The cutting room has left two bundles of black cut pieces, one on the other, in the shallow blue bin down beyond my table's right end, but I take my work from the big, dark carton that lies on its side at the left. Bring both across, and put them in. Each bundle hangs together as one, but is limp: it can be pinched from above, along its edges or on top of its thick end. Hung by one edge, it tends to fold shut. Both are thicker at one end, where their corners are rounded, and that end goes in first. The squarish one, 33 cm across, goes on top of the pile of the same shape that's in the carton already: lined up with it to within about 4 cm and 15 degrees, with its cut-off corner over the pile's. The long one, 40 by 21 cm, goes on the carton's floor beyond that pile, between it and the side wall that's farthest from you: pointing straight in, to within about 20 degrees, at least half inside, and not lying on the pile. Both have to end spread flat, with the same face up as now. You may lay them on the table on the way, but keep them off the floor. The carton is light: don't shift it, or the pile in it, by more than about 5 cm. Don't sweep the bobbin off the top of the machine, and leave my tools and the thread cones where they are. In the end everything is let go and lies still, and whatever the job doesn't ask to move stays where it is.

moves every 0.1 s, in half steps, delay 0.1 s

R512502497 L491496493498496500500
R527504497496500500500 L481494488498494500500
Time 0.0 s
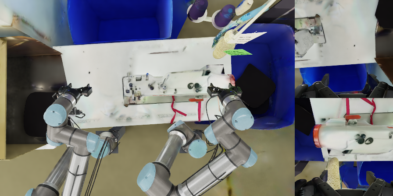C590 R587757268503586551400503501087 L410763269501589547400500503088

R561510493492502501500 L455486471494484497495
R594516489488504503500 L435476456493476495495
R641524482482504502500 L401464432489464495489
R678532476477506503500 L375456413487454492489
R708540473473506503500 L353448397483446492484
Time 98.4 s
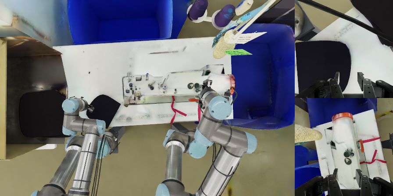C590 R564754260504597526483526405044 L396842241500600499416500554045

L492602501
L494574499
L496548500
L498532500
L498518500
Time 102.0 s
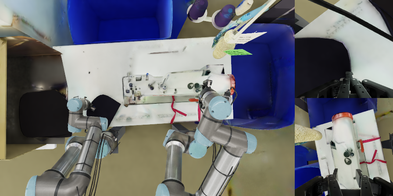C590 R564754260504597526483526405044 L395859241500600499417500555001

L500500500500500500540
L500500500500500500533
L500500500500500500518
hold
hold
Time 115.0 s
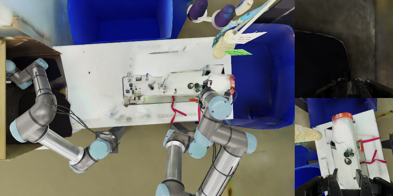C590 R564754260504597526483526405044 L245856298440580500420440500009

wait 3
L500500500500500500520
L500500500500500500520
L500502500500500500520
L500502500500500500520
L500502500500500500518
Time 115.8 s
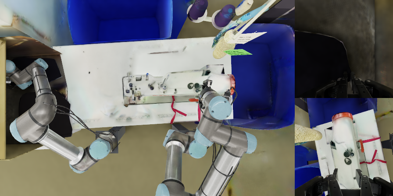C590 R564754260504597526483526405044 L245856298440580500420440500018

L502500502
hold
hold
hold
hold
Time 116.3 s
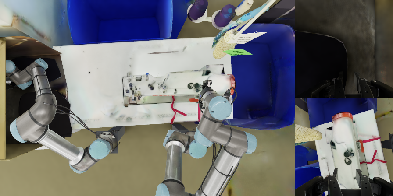C590 R564754260504597526483526405044 L245856298440580500420440500028

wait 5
L508492499500500502500
L516484498499500506500
L545470497499498510500
L569456498500498514500
L609444496500498514500
L640436494500498514500
L670434491501498510500
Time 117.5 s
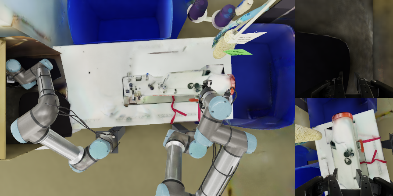C590 R564754260504597526483526405044 L253852298436577499423436500028

L691434488501498508500
L703434485
L709432482
L708422477501496492500
L704412475502494484500
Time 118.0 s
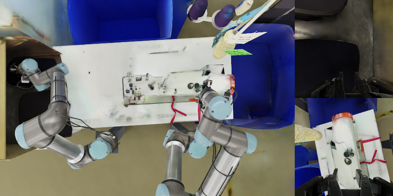C590 R564754260504597526483526405044 L281842297433575499425433499028

L696398472503490474500
L692386472502486468500
L687376469502484464500
L683368468502482462500
L677362468504482462500
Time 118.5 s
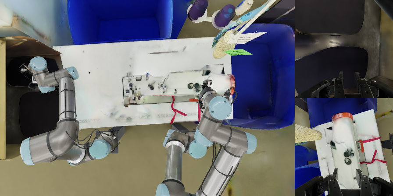C590 R564754260504597526483526405044 L311826293444582497418443494028

L671360469504482462500
L652372471504484466500
L636384475504486468500
L607408480503488476500
L582430485502492482500
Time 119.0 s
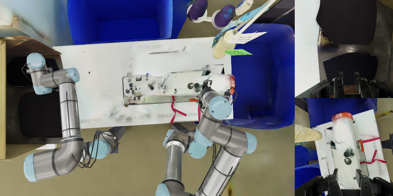C590 R564754260504597526483526405044 L335807289460592494410460486028

L553454490501494488500
L531472493501496492500
L517484496
L508492497
L504494498
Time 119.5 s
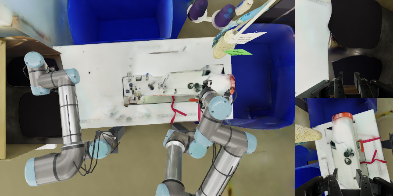C590 R564754260504597526483526405044 L343800288466594493408466482028

L502496500
hold
hold
hold
hold
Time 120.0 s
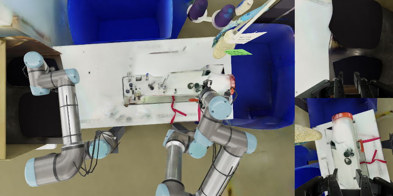C590 R564754260504597526483526405044 L343799288467594493408466482028

hold
hold
hold
hold
hold
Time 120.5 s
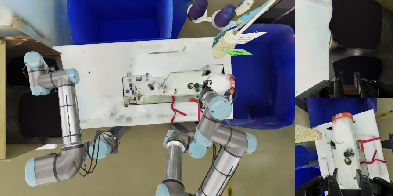C590 R564754260504597526483526405044 L343799288467594494408466482028

hold
hold
hold
hold
hold
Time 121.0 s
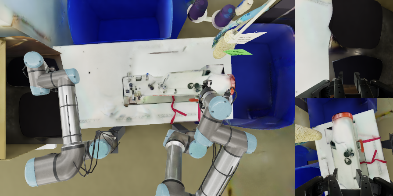C590 R564754260504597526483526405044 L343799288467594494408466482028

done
